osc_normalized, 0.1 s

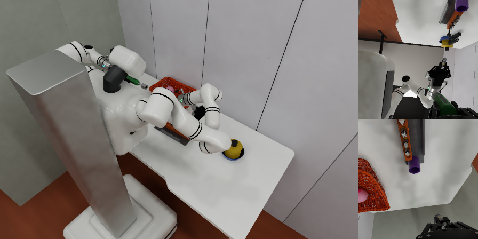R 253 -6 233, -4 80 -59, -100 2 8, 12. L 217 177 322, 2 -99 -11, 99 3 -10, 28. Camera -392 -618 1027, 55 43 -72, 62 -79 0

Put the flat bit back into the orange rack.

[0.020, 0.013, -0.054, -0.113, -0.012, 0.014, 1.00, 0.000, 0.000, 0.000, 0.000, 0.000, 0.000, 0.98]
